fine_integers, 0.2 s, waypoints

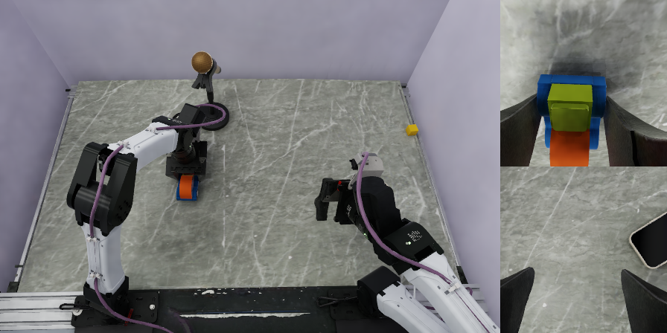R 208 -219 164, 80 18 -58, 9 -98 -18, 87. L 362 153 19, 24 -1 -97, -3 -100 0, 58. Camera -174 7 968, 51 -3 -86, -3 -100 2
20844,-21907,16407,-26209,-12,-13280,8700,36156,15267,1926,31138,-415,3803,5755

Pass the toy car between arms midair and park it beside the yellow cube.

20967,-18872,16662,-24662,-2659,-14284,8700,35856,14346,6387,31220,565,3806,1616
